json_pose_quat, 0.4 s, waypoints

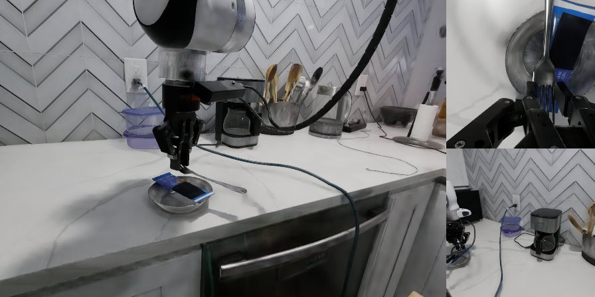R 490 142 82, 3 2 -100, -48 88 0, 23. Camera 52 327 269, 79 -53 -31, -54 -84 5
{"arm": {"position": [0.490, 0.142, 0.082], "rotation": [0.016, -0.249, 0.968, 0.005], "gripper": 0.023}}

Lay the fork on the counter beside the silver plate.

{"arm": {"position": [0.543, 0.276, 0.070], "rotation": [-0.002, -0.011, 1.000, 0.001], "gripper": 0.000}}
